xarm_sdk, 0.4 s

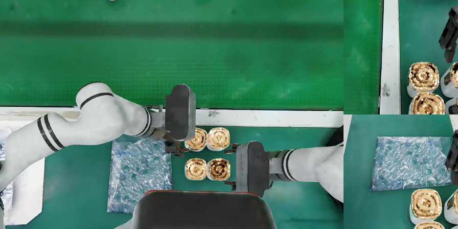R 165 -112 115, 1 43 -90, 100 0 1, 63. L 233 -5 114, -3 -43 -90, -100 1 3, 57. Camera 134 19 1059, 15 0 -99, 2 -100 0
right.set_servo_cartesian([165.5, -112.2, 114.6, 179.6, -25.5, 90.2])
right.set_gripper_position(829)
left.set_servo_cartesian([233.2, -5.3, 113.6, 178.1, -25.7, -89.9])
left.set_gripper_position(752)

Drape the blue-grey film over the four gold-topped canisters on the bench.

right.set_servo_cartesian([183.4, -194.4, 126.9, 179.7, -24.9, 90.3])
right.set_gripper_position(850)
left.set_servo_cartesian([244.0, 87.4, 78.5, 168.3, -25.2, -87.7])
left.set_gripper_position(560)
